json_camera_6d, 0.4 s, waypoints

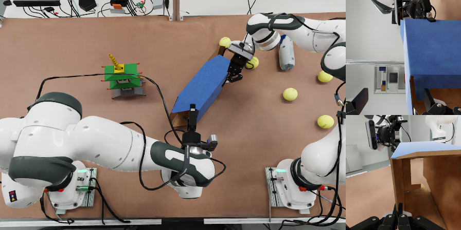R 251 -156 1034, -57 82 -3, -79 -54 29, 4. L 82 -26 867, 6 -91 42, 3 42 91, 89. Camera 1039, -1 -35 -94
{"right": {"position": [0.251, -0.156, 1.034], "rotation": [-0.222, -0.185, -0.957, -0.792, -0.539, 0.288], "gripper": 0.004}, "left": {"position": [0.082, -0.026, 0.867], "rotation": [0.997, 0.045, -0.055, 0.031, 0.420, 0.907], "gripper": 0.089}}

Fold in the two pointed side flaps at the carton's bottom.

{"right": {"position": [0.251, -0.156, 1.034], "rotation": [-0.222, -0.185, -0.957, -0.792, -0.539, 0.288], "gripper": 0.000}, "left": {"position": [0.073, 0.024, 0.913], "rotation": [0.999, 0.025, -0.034, 0.019, 0.436, 0.900], "gripper": 0.089}}
